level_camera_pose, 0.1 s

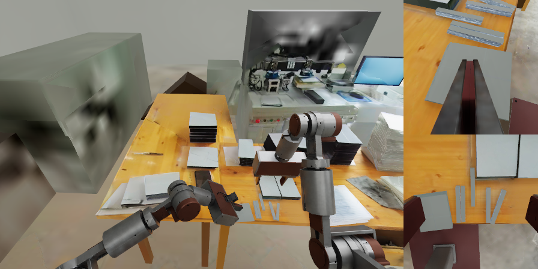R 255 561 488, 1 98 21, 100 0 -4, 84. L 145 667 446, 73 65 23, 30 0 -96, 0. Base. Camera 710, 0 58 82, 100 0 0
R564640372501598521600500496084 L536667362573565523530500404000 B500500500

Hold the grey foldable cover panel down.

R564642372501598520600500497084
